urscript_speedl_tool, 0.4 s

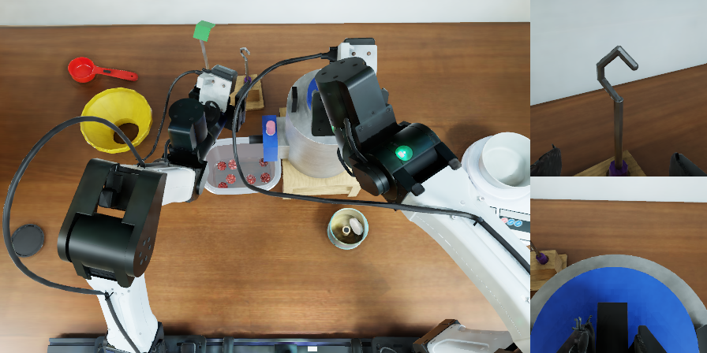R 105 595 359, -4 61 79, 100 2 4, 13. L -70 755 479, 38 19 91, 92 -1 -39, 55. Camera 898, -1 94 35, 100 1 0

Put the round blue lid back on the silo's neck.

speedl(in_tool([-0.015, -0.001, 0.013, 0.00, 0.00, 0.00]), a=5) # right
rq_move(255) # right
speedl(in_tool([0.000, 0.000, 0.000, 0.00, 0.00, 0.00]), a=5) # left
rq_move(107) # left
